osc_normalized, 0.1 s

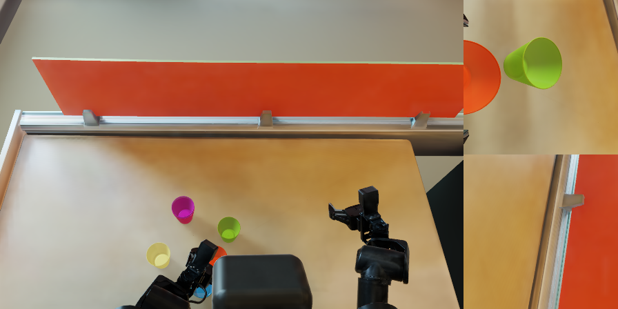R 468 -341 174, 80 21 -56, 27 -96 2, 107. L 299 78 91, 57 -41 -71, -57 -82 0, 95. Camera -26 55 1337, 49 -3 -87, -1 -100 2

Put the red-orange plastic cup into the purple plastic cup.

[0.000, 0.000, 0.000, 0.000, 0.000, 0.000, -1.00, 0.013, -0.004, -0.017, 0.000, 0.000, 0.000, -0.73]
